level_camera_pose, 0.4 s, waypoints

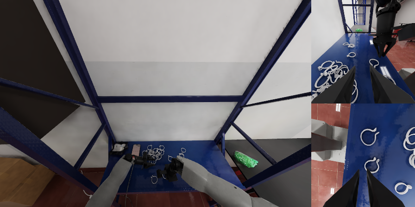R 91 830 238, -27 96 -6, -20 1 98, 18. L -6 794 325, 98 21 -2, -2 -2 -100, 36. Base. Camera 881, 0 55 83, 100 -1 0
R523707309473596494480501598018 L498699331598521498498498400036 B500500500

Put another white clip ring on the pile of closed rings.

R523712310473596495482500598020 L498699331598522498499498400036
